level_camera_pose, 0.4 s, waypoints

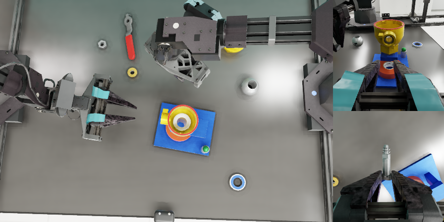R 44 701 228, 19 98 0, 77 -15 -63, 15. L -74 683 119, 99 3 -14, -14 1 -99, 21. Camera 811, 1 98 18, 100 -1 0
R511675307519598500577485437015 L482671280599503486486501401021

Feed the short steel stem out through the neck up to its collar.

R512669301519598500593482467000 L482669280599501486486500401020
